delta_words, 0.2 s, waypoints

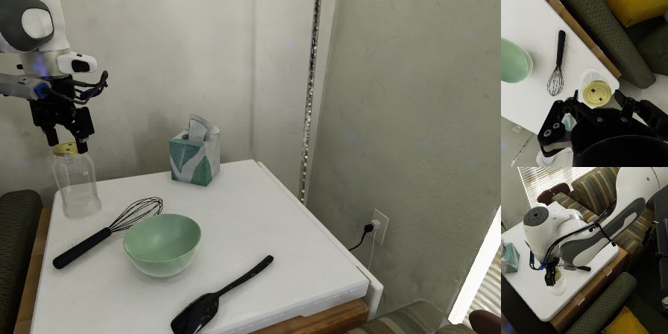R -395 318 679, 0 100 1, -92 0 39, 86. Camera 492, 2 45 89, 100 -4 0

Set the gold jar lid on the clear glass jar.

R left 2 up 20 near 2 tipaway 0 close 1
